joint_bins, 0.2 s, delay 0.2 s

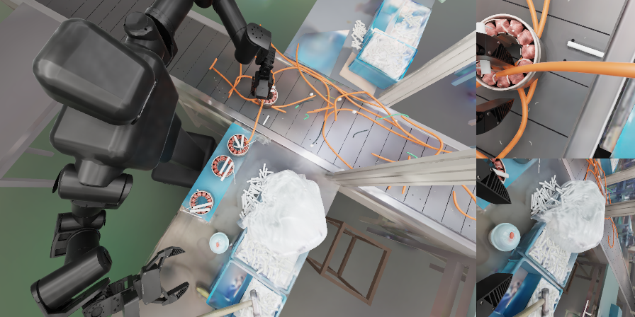R joints 35 -25 -78 -151 -28 70 70, 267 -440 231, 77 31 -56, 38 -92 0, 94. L joints 87 103 73 -123 6 48 -67, 381 356 37, 0 0 -100, -100 -5 0, 50. Camera 371 -159 825, -4 18 -98, 98 21 0

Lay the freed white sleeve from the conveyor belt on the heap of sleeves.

128 128 128 128 128 128 128 255 124 126 130 125 126 129 121 135
